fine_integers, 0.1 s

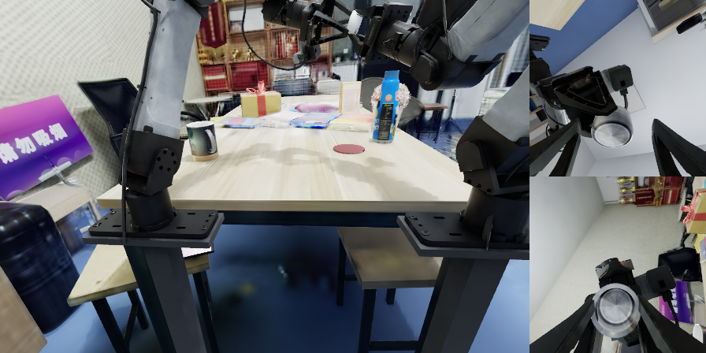R 315 -117 310, 77 50 39, 33 21 -92, 40. L 332 -93 312, -25 -92 -29, 80 -37 47, 72. Camera -314 14 231, 91 13 -40, 12 -99 -6
31518,-11680,31038,-10696,5789,-8778,4001,33198,-9343,31227,18144,7602,-9035,7186

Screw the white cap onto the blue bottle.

31518,-11680,31044,-10695,5788,-8779,0,32249,-9829,31843,18144,7756,-8894,6740
